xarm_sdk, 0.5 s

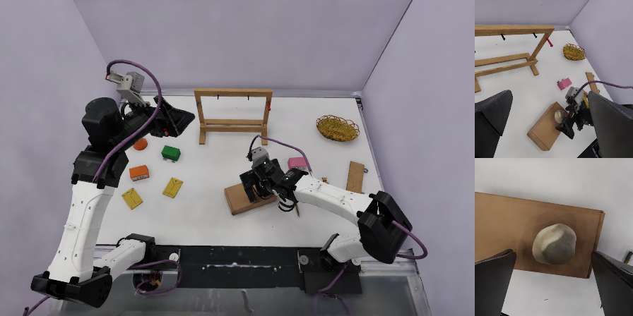R 236 -76 92, 51 25 -82, 46 -89 1, 86. L 295 166 424, 79 -59 -15, -46 -74 48, 91. Camera -149 10 974, 50 0 -87, 1 -100 1
right.set_servo_cartesian([236.3, -75.7, 91.7, 179.2, -34.5, 27.9])
right.set_gripper_position(805)
left.set_servo_cartesian([295.3, 165.7, 423.8, 107.2, -59.6, 38.4])
left.set_gripper_position(850)

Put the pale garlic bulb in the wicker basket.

right.set_servo_cartesian([247.5, -70.1, 80.5, 180.5, -34.9, 28.4])
right.set_gripper_position(803)
left.set_servo_cartesian([295.3, 165.7, 423.9, 107.1, -59.7, 38.4])
